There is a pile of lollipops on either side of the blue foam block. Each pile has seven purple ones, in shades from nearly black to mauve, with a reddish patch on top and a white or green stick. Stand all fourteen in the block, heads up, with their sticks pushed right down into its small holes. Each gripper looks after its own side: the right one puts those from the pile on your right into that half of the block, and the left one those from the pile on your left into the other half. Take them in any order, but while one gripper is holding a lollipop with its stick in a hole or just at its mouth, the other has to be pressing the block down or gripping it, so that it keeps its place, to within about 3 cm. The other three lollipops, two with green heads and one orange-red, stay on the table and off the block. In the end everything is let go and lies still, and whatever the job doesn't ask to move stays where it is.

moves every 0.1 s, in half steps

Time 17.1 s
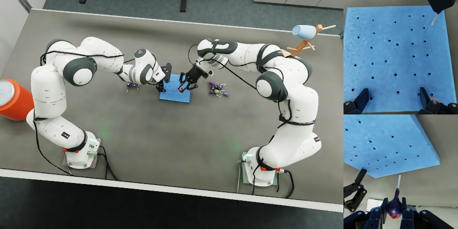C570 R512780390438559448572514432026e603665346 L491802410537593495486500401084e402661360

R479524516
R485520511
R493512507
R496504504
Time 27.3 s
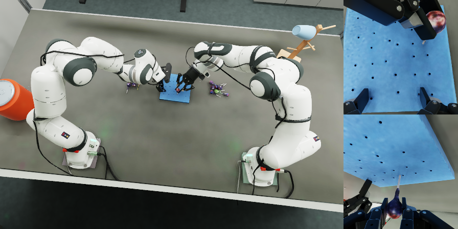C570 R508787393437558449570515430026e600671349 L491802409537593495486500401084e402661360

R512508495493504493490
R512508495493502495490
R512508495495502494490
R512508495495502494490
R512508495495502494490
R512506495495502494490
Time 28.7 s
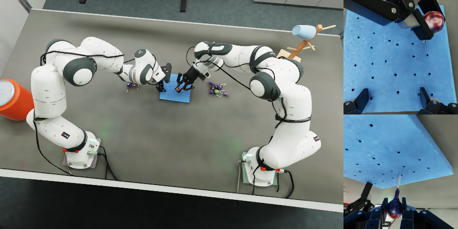C570 R508787393436558450566507425026e600671349 L491802409537593495486500401084e402661360

R515508489485510485490
R513508489489506489490
R513506487491502491490
R513506487493500495490
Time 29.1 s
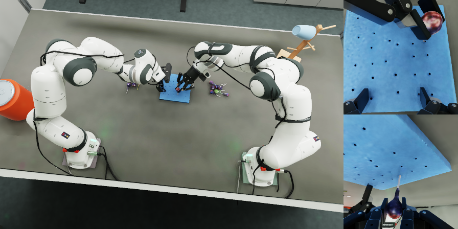C570 R508787394436558450563502422026e600671349 L491802409537593495486500401084e402661360

R513506487495500494490
R513506487495498494490
R513506487495498494490
R513506487495498494490
R513506487496498496490
R513506487495500494490
R511506485493502493490
R511506485491502493490
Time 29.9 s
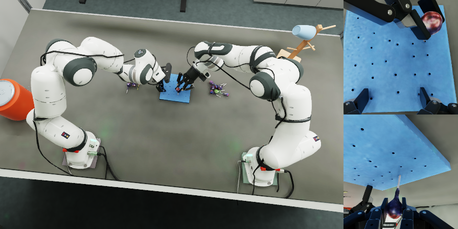C570 R508787394436558450562501422026e600671349 L491802409537593495486500401084e402661360

R511506485491504491490
R511506485491504491490
R511506485491504491490
R510506483498498496490
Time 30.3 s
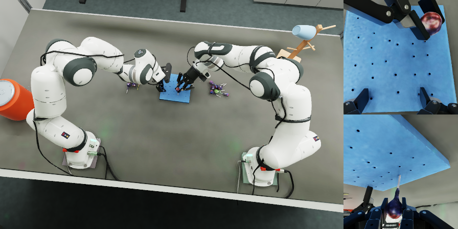C570 R508787394436558450560498420026e600671349 L491802409537593495486500401084e402661360

R510506483504492502490
R510506483509486505490
R510506483513482509490
R511506485506490503490
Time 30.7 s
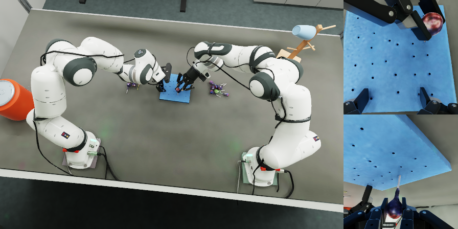C570 R508788393436558450563502422026e600671349 L491802409537593495486500401084e402661360

R511504485498498496490
R511498487491504491490
R509492487485508487490
R509490487491502493490
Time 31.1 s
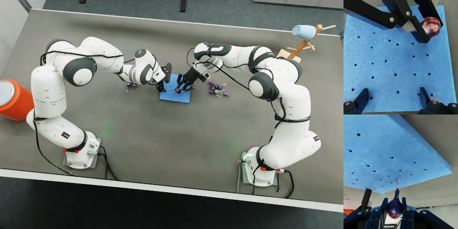C570 R508789393436558450561499421026e599672349 L491802409537593495486500401084e402661360

R509490487500496498490
R509490487507488505490 L496502500
R509490487513484509490 L496502500
R509490487511486507490 L496502500
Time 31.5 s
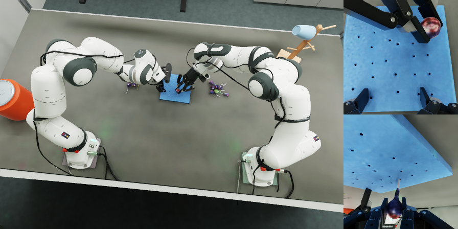C570 R508789393436558450563502423026e599672349 L491802409537593495486500401084e402661360

R509488489506490503490
R507488489504492502490
R507488491502494502490
R507488491502494502490
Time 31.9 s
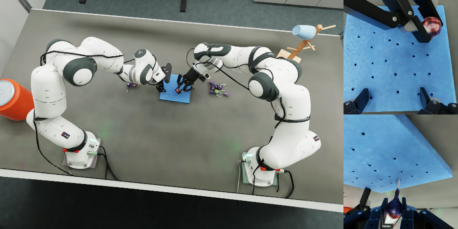C570 R508789393436558449564504424026e599672349 L491802409537593495486500401084e402661360

R507488491502494500490
R507486491502494500490
R507486491502494500490
R507486491502494500490
R507486491502494500490
R507486491502494500490
R507486491
R507486491
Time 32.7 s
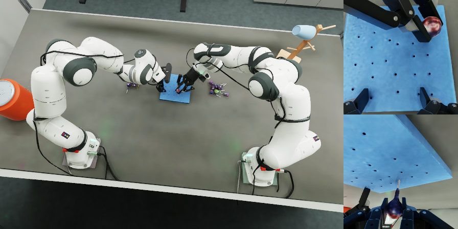C570 R509789393437559449566505425026e599672349 L491802409537593495486500401084e402661360

R505486491
R505488491
R505490491
R505492491
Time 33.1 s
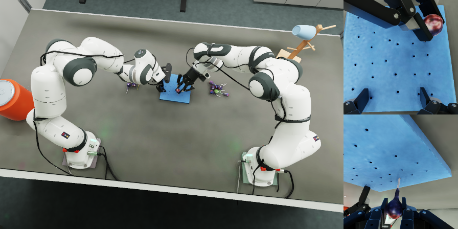C570 R509788392438559449566506425026e599671349 L491802409537593495486500401084e402661360

R505494493
R505496493
R505498493
R505498493
R505498493
R505502493502496504490
R503504494507492507490
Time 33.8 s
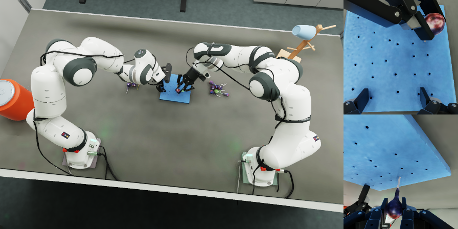C570 R509788392438559449567507426026e599671349 L491802409537593495486500401084e402661360

R503506494511490509490
R502506496511488511490
R500510498509492509490
R500514498505494506490
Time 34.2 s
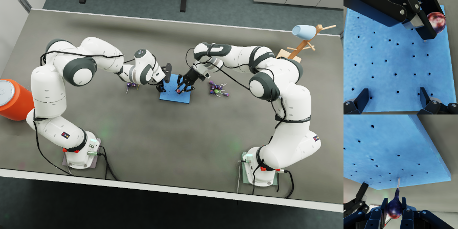C570 R509788392438559448570512430026e599671349 L491802409537593495486500401084e402661360

R498518500
R498520500
R498520500
R498520500
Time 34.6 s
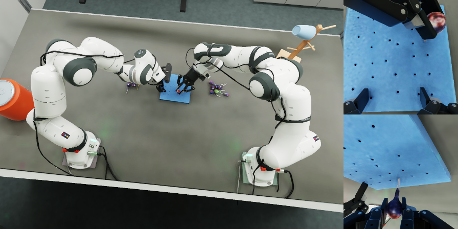C570 R509788391438559448571513431026e599671349 L491802409537593495486500401084e402661360

R498520500
R498520500
R498520502
R496518502
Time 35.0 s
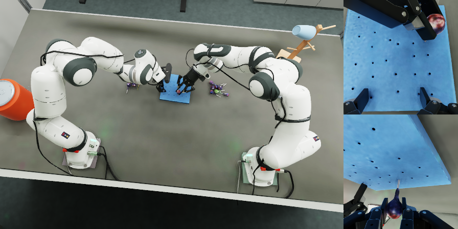C570 R509790391438559448571514431026e600672349 L491802409537593495486500401085e402661360

R496512504 L496500502
R496508504 L496500502
R496508504 L496500502
R496508504 L496500502
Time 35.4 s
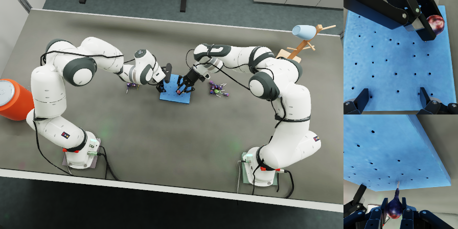C570 R510790391438558448571514431026e600672349 L491802409537593495486500401084e402661360

R496504504502500500514 L496500502
R496502504502500500508 L496500502
R509486511502500500508 L496500502
R522470520 L496500502
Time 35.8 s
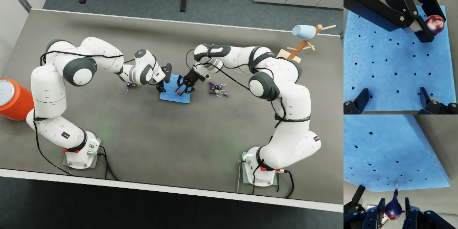C570 R510791391438559447571513431035e600672349 L491802409537593495486500401084e402661360

R543448532501504490500 L496500502
R562428540500508478500 L496500502
R576424535502516452500 L496500502
R581428525503522427500 L496500502
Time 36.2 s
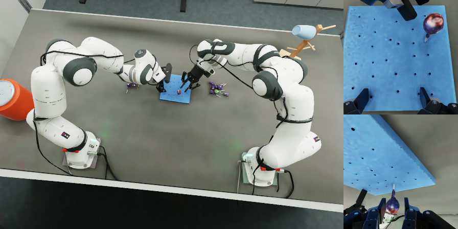C570 R519787396446567449571504429034e602668347 L491802409537593495486500401084e402661360

R577440509506526413500 L496500502
R570450497510530409500 L496500502
R566462494516534410500 L496500502
R568474498520538410500 L496500502
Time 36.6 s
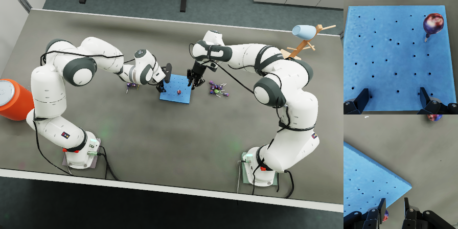C570 R531782397477587456557475421034e598660338 L491802409537593495486500401084e402661360

R571482503526540413500 L496500502
R571486507528542415500 L496500502
R571492507533542419505 L496500502
R573492505537542418505 L496500502
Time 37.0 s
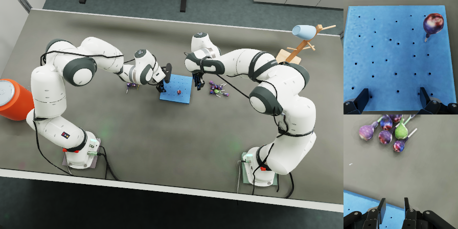C570 R542783397513595470528468410036e591658330 L491802409537593495486500401084e402661360

R573498505541540420500 L496500502
R571504507545540421500 L496500502
R571514509549538423500 L496500502
R571520511551536425500 L496500502
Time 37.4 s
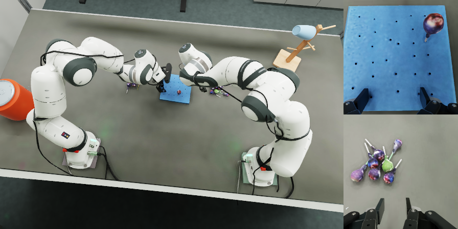C570 R555786396547587484500482402039e583661326 L491802409537593495486500401084e402661360

R560528515543528444500 L496500502
R546530516531518461500 L496500502
R524514520520512480500 L496500502
R510494521513508491500 L496500502
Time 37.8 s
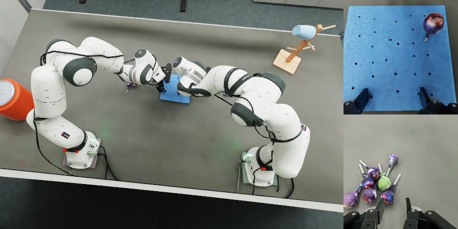C570 R563794395564577490490495401039e576667324 L491802409537593495486500401084e402661360

R496478522512506497500 L496500502
R488472521510504499500 L496500502
R486472519510504501500 L496500502
R485474515510504499500 L496500502
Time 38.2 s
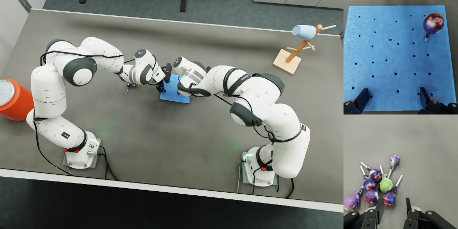C570 R564794396564576490490496401039e575668325 L491802409537593495486500401084e402661360

R487474515508504499500 L496500502
R487474515508504499500 L496500502
R497488514508504499500 L496500502
R505502516508504499500 L496500502
R513514513508504499500 L496500502
R517524512508504501500 L496500502
R513518513508504501500 L496500502
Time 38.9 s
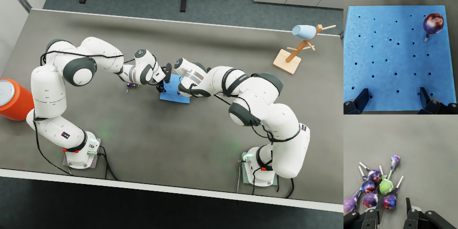C570 R566797396565576490490496401039e575669325 L491802409537593495486500401084e402661360

R511514511508504501500 L496500502
R507508511508504503500 L496500502
R503504512508504503500 L496500502
R503502512508504503500 L496500502
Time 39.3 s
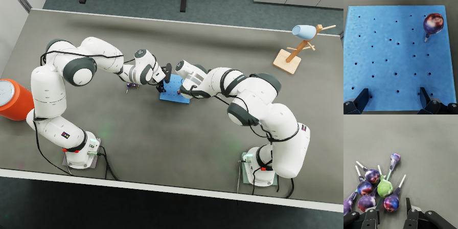C570 R568801396565575490490496401039e574670326 L491802409537593495486500401084e402661360

R503502512508504503500 L496500502
R501500512508504503500 L496500502
R501502514508504503500 L496500502
R503506512508504503500 L496500502
R503506512508504503500 L496500502
R503506512508504503500 L496500502
